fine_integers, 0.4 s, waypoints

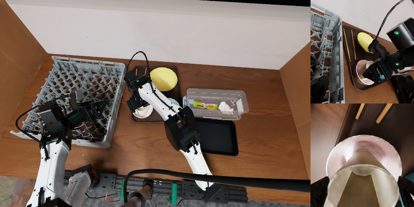R 378 74 82, 11 6 -99, 53 -85 0, 91. L 303 246 229, 81 -48 -34, -22 -79 58, 91. Camera 4 -24 849, 46 3 -89, 8 -100 1
37846,7393,8239,-29822,-8628,-1939,9084,30284,24613,22940,21441,1368,12448,9140

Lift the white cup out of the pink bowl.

37639,7190,7147,-29811,-8771,-1915,9140,30284,24618,22940,21441,1372,12444,9140
